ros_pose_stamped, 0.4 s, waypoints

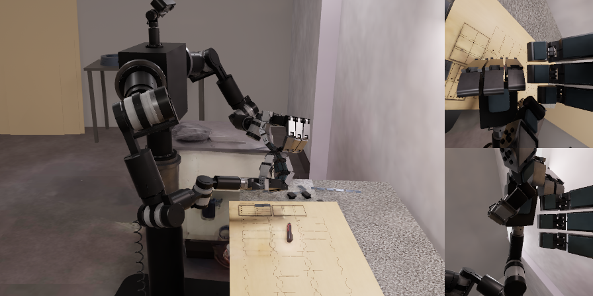R 445 -40 290, 1 43 90, -36 -84 41, 39, tips -112 -64 132, -107 -110 130, -82 -128 133, -59 -146 125. L 445 -51 301, -19 -36 -91, 90 -43 -2, 8, tips -109 73 125, -98 98 116, -63 100 111, -41 119 109. Base. Camera 483 -1601 875, -15 93 -34, 99 15 0
right_pose: {position: {x: 0.4453, y: -0.0402, z: 0.2901}, orientation: {x: -0.037, y: 0.219, z: 0.958, w: 0.180}}
right_gripper: {position: 0.0394}
right_thumb: {thumb_x: -0.1117, thumb_y: -0.0639, thumb_z: 0.1318}
right_index: {index_x: -0.1074, index_y: -0.1097, index_z: 0.1301}
right_middle: {middle_x: -0.0825, middle_y: -0.1278, middle_z: 0.1325}
right_ring: {ring_x: -0.0591, ring_y: -0.1461, ring_z: 0.1254}
left_pose: {position: {x: 0.4446, y: -0.0507, z: 0.3012}, orientation: {x: 0.826, y: 0.524, z: -0.181, w: 0.103}}
left_gripper: {position: 0.0076}
left_thumb: {thumb_x: -0.1088, thumb_y: 0.0731, thumb_z: 0.1249}
left_index: {index_x: -0.0983, index_y: 0.0980, index_z: 0.1160}
left_middle: {middle_x: -0.0629, middle_y: 0.1005, middle_z: 0.1107}
left_ring: {ring_x: -0.0408, ring_y: 0.1195, ring_z: 0.1090}
base: {forward: 0.0000, left: 0.0000, turn_left: 0.000}

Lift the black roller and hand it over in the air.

right_pose: {position: {x: 0.4460, y: -0.0383, z: 0.2899}, orientation: {x: -0.039, y: 0.217, z: 0.959, w: 0.181}}
right_gripper: {position: 0.0210}
right_thumb: {thumb_x: -0.1117, thumb_y: -0.0657, thumb_z: 0.1305}
right_index: {index_x: -0.1011, index_y: -0.1010, index_z: 0.1226}
right_middle: {middle_x: -0.0709, middle_y: -0.1118, middle_z: 0.1245}
right_ring: {ring_x: -0.0483, ring_y: -0.1301, ring_z: 0.1178}
left_pose: {position: {x: 0.4427, y: -0.0505, z: 0.2978}, orientation: {x: 0.825, y: 0.525, z: -0.184, w: 0.101}}
left_gripper: {position: 0.0064}
left_thumb: {thumb_x: -0.1085, thumb_y: 0.0729, thumb_z: 0.1251}
left_index: {index_x: -0.0985, index_y: 0.0983, index_z: 0.1161}
left_middle: {middle_x: -0.0624, middle_y: 0.0999, middle_z: 0.1109}
left_ring: {ring_x: -0.0410, ring_y: 0.1199, ring_z: 0.1092}
